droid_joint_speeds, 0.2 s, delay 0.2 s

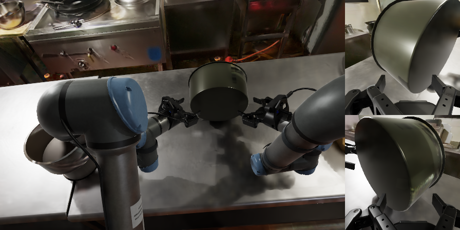R joints -79 -129 -130 58 117 -17, 589 -196 114, 72 62 -31, 67 -74 10, 88. L joints -88 -128 -129 53 51 21, 590 27 118, 73 -60 -32, -66 -74 -11, 88. Camera -18 -7 827, 61 12 -78, 7 -99 -10

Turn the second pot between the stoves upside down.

[0.02, 0.00, 0.00, 0.01, -0.03, 0.00, 0.00, -0.01, -0.01, 0.00, 0.02, 0.01, -0.01, 0.00]
